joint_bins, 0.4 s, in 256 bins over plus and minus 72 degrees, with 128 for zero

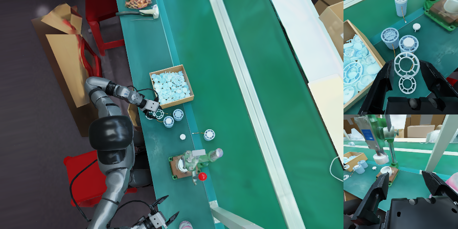R joints 80 -73 -23 -21 76 -46 33, 169 -270 181, 88 41 -25, 41 -91 -6, 72. L joints 38 67 23 -52 -54 38 -4, 190 167 77, 62 -40 -68, -58 -82 -4, 50. Camera 188 -177 1196, 6 28 -96, 98 -20 0

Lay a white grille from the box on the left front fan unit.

128 128 128 128 128 128 128 232 102 139 110 137 109 129 147 127
